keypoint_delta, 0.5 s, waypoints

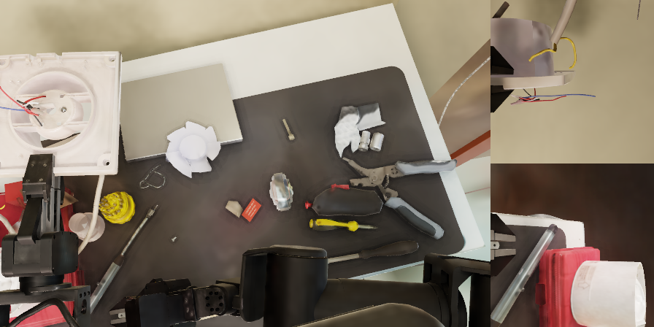R -193 768 -51, -84 52 -15, -17 1 99, 8. L -234 528 128, -4 -8 100, 0 -100 -8, 11. Camera 789, 0 97 25, 100 0 0

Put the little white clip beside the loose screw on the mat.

R541480548496498518500498502 L500500500500511501500489499
